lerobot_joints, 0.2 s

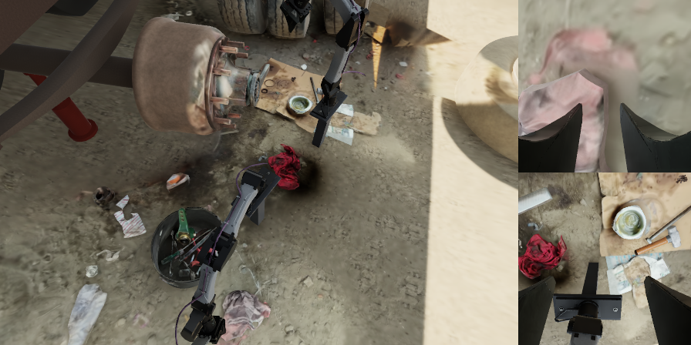R joints -11 85 110 -88 -5 -11, 269 -351 642, 46 0 -89, 2 -100 1, 87. L joints 102 187 132 -10 -29 -9, -190 818 35, -55 26 -79, 77 52 -37, 36. Camera -335 738 1387, 31 -41 -86, -80 -60 0
{"right_j1.pos": -10.6, "right_j2.pos": 84.9, "right_j3.pos": 110.1, "right_j4.pos": -88.2, "right_j5.pos": -5.1, "right_j6.pos": -10.7, "right_grip.pos": 100, "left_j1.pos": 102.3, "left_j2.pos": 187.2, "left_j3.pos": 132.4, "left_j4.pos": -9.9, "left_j5.pos": -28.9, "left_j6.pos": -8.5, "left_grip.pos": 41}

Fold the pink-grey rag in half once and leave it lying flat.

{"right_j1.pos": -10.6, "right_j2.pos": 84.9, "right_j3.pos": 110.1, "right_j4.pos": -88.2, "right_j5.pos": -5.1, "right_j6.pos": -10.7, "right_grip.pos": 100, "left_j1.pos": 102.3, "left_j2.pos": 189.0, "left_j3.pos": 134.4, "left_j4.pos": -9.9, "left_j5.pos": -29.0, "left_j6.pos": -7.0, "left_grip.pos": 42}
